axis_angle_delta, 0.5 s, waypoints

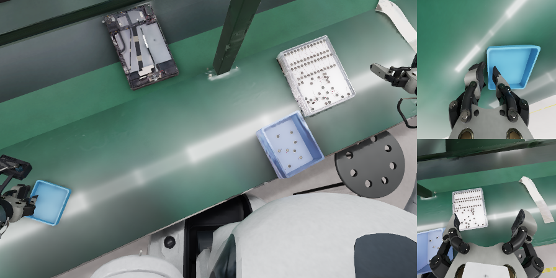R 457 -349 215, 80 20 -57, 25 -97 0, 121. L 125 581 21, 23 -8 -97, -32 -95 0, 14. Camera 149 200 854, 16 -11 -98, -2 -99 11

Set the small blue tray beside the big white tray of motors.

left position: 0.0 0.0 1.7; gripper: 0.0
